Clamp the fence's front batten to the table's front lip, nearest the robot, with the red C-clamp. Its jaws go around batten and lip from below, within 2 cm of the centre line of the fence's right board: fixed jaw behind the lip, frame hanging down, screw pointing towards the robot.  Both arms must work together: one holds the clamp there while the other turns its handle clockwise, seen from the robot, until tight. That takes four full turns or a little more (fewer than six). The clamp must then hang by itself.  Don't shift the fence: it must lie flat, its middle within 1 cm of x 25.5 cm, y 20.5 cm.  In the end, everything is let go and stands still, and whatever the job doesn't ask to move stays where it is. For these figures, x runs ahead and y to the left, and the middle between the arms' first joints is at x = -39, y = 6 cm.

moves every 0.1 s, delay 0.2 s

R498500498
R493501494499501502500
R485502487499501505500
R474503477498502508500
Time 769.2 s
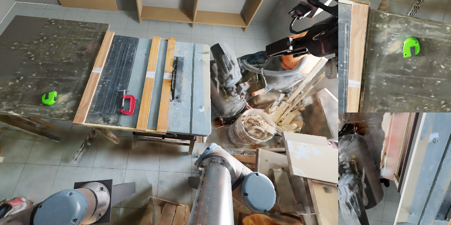C567 R582584331496588548401502489088 L360582311496586550401501490087

R463504468497503512500
R451506459496504515500
R440507451495505519500
R429509444494506522500
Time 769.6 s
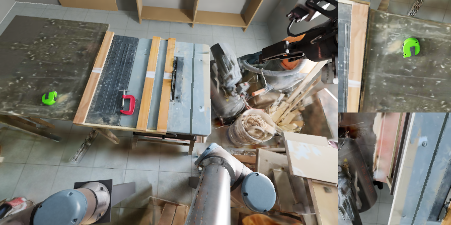C567 R575585325491588546401494491088 L360582311496586550401501490087

R419510438494508525500
R411511434493509527500
R403513432493510529500
R397514432492511531500
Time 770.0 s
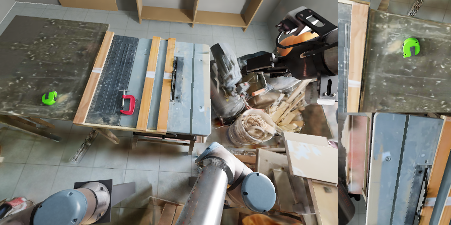C567 R555587309475587543404473498088 L360582311496586550401501490087

R393516434492513532500
R390517436492514533500
R389518440492515534500
R390519444492516534500
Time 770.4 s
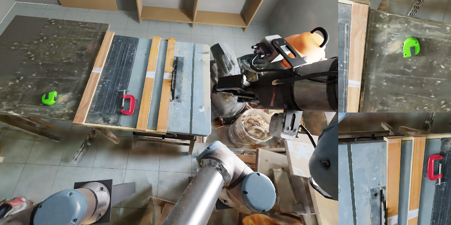C567 R533590295459581541413452508088 L360582311496586550401501490087

R393520450492516534500
R397521457492517533500
R403522464492517533500
R409523471493517532500
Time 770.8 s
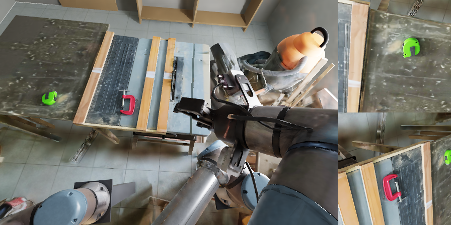C567 R506595282443570542431431522088 L360582311496586550401501490087

R417524477493517530500
R425524482494516528500
R434523487494515526500
R443522491494514524500
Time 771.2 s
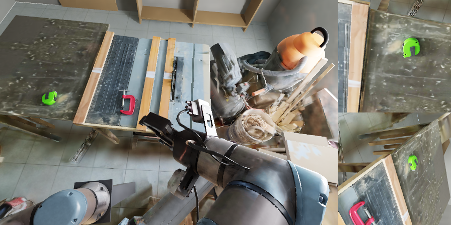C567 R485600275432556548455417534088 L360582311496586550401501490087

R453520494495512521500
R462518497496511518500
R471515498497509514500
R479511499498506510500
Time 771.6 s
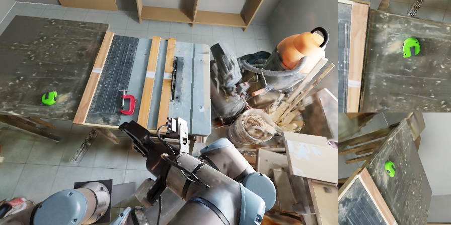C567 R471605273428545553476412542088 L360582311496586550401501490087

R487507500498504506500
R493504500499502503500
R496502500
R498501500
